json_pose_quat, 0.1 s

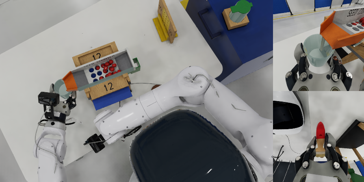R 328 57 62, 7 -9 -99, 100 4 7, 26. L 547 138 190, 73 -66 -19, -67 -74 5, 75. Camera 195 47 1314, 16 -11 -98, -56 -83 0
{"right": {"position": [0.328, 0.057, 0.062], "rotation": [0.056, 0.693, 0.719, -0.006], "gripper": 0.026}, "left": {"position": [0.547, 0.138, 0.190], "rotation": [0.245, 0.725, -0.261, 0.589], "gripper": 0.075}}

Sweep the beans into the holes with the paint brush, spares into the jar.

{"right": {"position": [0.322, 0.045, 0.102], "rotation": [0.007, 0.708, 0.705, 0.049], "gripper": 0.000}, "left": {"rotation": [0.245, 0.725, -0.261, 0.588], "gripper": 0.035}}
